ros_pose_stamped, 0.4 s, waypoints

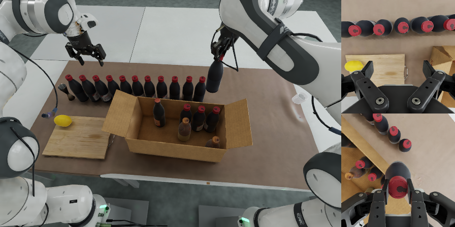R 541 -149 422, 11 7 -99, 69 -72 3, 32. L 556 399 333, -1 1 -100, -2 -100 -1, 87. Camera -7 -3 871, 52 5 -85, 7 -100 -1
right_pose: {position: {x: 0.5408, y: -0.1492, z: 0.4222}, orientation: {x: -0.925, y: -0.375, z: -0.066, w: 0.012}}
right_gripper: {position: 0.0316}
left_pose: {position: {x: 0.5564, y: 0.3987, z: 0.3329}, orientation: {x: -1.000, y: 0.009, z: 0.003, w: 0.003}}
left_gripper: {position: 0.0875}

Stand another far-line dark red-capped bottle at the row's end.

right_pose: {position: {x: 0.6111, y: -0.2263, z: 0.3098}, orientation: {x: -0.923, y: -0.376, z: -0.078, w: 0.032}}
right_gripper: {position: 0.0000}
left_pose: {position: {x: 0.5567, y: 0.3987, z: 0.3329}, orientation: {x: -1.000, y: 0.010, z: 0.003, w: 0.002}}
left_gripper: {position: 0.0876}
